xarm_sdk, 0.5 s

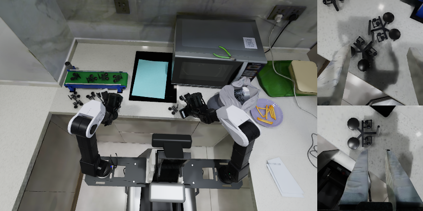R 345 -93 85, 54 36 -77, 55 -83 -1, 23. L 362 338 83, 69 34 -64, 43 -90 -1, 65. Camera -105 49 970, 46 0 -89, 3 -100 2
right.set_servo_cartesian([344.6, -93.4, 85.4, -179.6, -40.1, 33.2])
right.set_gripper_position(195)
left.set_servo_cartesian([362.2, 337.7, 83.4, -179.0, -50.4, 24.8])
left.set_gripper_position(547)

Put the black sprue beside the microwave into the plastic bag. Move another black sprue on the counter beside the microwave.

right.set_servo_cartesian([343.8, -88.3, 79.6, -180.2, -39.9, 34.3])
right.set_gripper_position(205)
left.set_servo_cartesian([362.0, 344.6, 82.1, -179.0, -50.2, 25.8])
left.set_gripper_position(518)
